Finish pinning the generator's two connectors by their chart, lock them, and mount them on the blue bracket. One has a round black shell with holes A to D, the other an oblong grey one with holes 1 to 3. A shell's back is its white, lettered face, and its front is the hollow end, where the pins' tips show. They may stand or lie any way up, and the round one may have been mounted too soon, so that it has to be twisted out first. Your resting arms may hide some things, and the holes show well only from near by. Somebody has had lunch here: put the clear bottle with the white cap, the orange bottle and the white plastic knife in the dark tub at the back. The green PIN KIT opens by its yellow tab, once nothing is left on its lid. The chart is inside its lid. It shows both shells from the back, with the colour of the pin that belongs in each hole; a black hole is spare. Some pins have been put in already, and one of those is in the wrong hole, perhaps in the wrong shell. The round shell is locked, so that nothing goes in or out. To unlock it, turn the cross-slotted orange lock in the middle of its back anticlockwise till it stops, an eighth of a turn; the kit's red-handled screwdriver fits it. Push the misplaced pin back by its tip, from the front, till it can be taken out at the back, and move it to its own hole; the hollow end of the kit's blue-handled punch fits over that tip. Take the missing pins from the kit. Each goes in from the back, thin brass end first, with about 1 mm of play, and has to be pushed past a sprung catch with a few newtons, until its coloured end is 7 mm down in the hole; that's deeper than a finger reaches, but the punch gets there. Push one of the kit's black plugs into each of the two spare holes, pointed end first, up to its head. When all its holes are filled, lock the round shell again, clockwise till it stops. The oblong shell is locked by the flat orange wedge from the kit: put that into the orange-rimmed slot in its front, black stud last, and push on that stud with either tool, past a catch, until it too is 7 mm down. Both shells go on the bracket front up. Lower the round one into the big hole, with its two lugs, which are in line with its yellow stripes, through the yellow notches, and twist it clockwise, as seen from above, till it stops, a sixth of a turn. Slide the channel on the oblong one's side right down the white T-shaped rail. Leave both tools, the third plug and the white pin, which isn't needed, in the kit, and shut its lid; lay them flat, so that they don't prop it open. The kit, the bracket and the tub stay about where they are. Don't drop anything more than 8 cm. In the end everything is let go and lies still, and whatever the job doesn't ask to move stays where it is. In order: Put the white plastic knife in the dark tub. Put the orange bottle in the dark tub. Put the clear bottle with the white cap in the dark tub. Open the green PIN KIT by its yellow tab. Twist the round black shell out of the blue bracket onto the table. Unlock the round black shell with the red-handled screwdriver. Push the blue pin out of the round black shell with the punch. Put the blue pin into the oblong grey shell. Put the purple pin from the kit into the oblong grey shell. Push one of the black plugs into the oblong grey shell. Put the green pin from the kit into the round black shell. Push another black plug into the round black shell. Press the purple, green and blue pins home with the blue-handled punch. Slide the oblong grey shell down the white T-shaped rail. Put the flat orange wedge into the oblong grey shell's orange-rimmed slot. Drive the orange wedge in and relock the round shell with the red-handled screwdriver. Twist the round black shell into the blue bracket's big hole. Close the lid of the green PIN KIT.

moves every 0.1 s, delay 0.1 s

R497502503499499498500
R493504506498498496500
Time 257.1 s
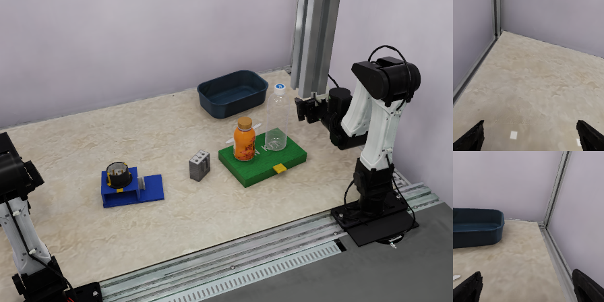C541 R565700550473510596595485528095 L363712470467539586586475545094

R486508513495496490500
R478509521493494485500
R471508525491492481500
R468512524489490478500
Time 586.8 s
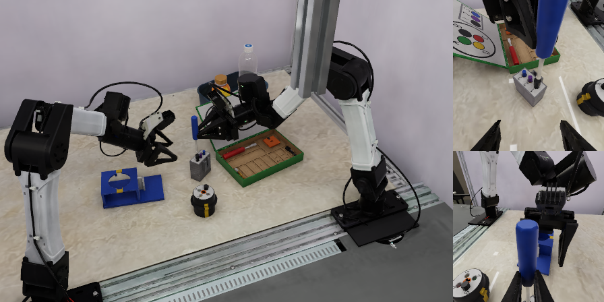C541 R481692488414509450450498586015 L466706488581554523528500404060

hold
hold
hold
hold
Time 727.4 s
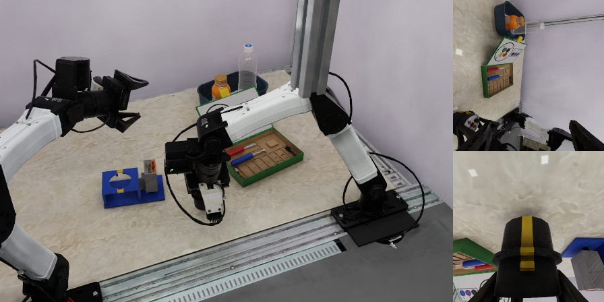C541 R489712462486590542403496476056 L454655476563536569528407522079

R482453515489505532490 L502492506
R479457513488504533490 L503493505
R479458513488504533490 L503494504
R478456513488504534490 L503495503
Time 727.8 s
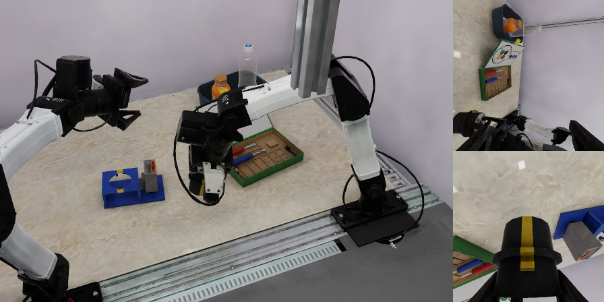C541 R487705466470590532405474483056 L454654477562534570527406521079

R476452513488505536490 L503496502
R475449513488505537490 L502495501
R475447512487506538490 L501494501
R475446513487506538490 L500495500
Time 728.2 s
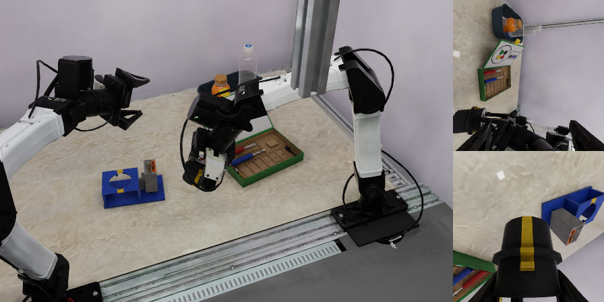C541 R485700470453585523412453492056 L455654478562534570527406522079

R476444513487506538490 L500496500
R476443513487506539490
R476440513487506539490
R477438513487507540490
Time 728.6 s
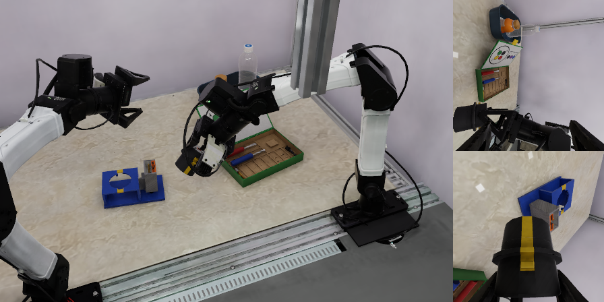C541 R482696474437576516424435505056 L455653478563533571527406521079

R477436513487507541490
R479434513487507541490
R480432513487506542490
R480429514487506542490
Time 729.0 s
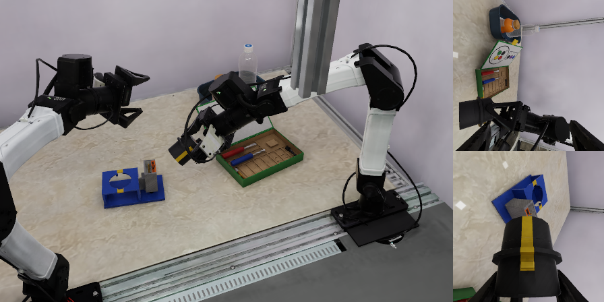C541 R478691478423562512440422519056 L455653478563533571527406520079

R482426514487506543490
R483424514488506543490
R485423514488506543490
R487423514489506542490
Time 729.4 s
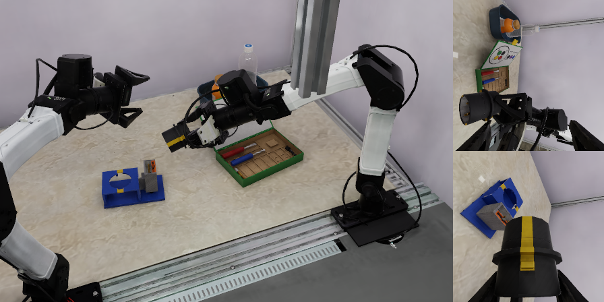C541 R474685482411545511461414534056 L455653478563533571527406520079

R490426513489505540490
R492433511491505536490
R494441509493504532490
R496449508494503528490
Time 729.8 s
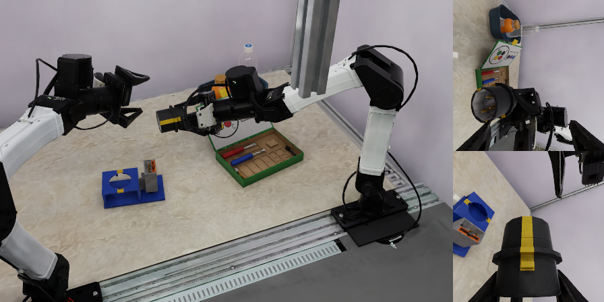C541 R470675485404524513484412545056 L455653478563533571527406520079

R498455508495503525490
R500456508495503524490
R501458507497503522490
R501458506497503522490
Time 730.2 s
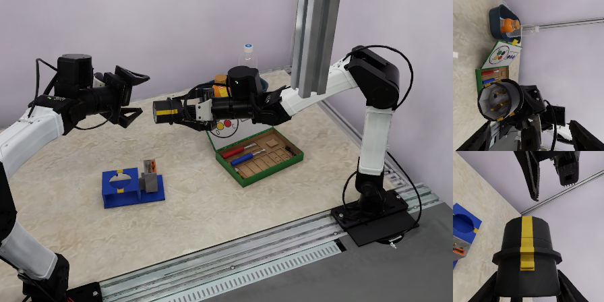C541 R468671487402514514495414551056 L455653478563533571527406520079

R502459507497503521490
R503461506498503519490
R505463506499503517490
R505465505501503515490
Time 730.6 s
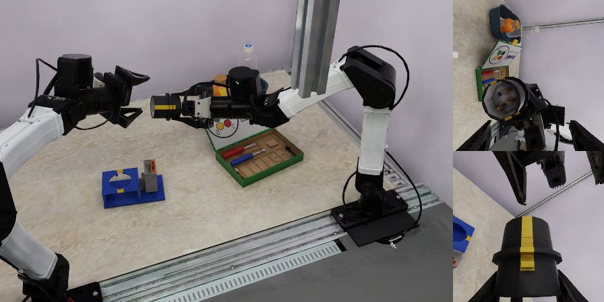C541 R467669488401508514501416554056 L455653478563533571527406521079

R506467504501503514490
R506469504501503513490
R506469504501503513490
R505470504502502513490
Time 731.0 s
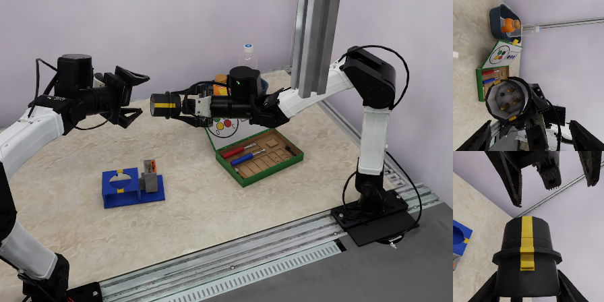C541 R467668488401506514503416555056 L455653478563533571527406521079

R505471503502502512490
R504473503502502510490
R504478502502502508490
R503483500502501505490
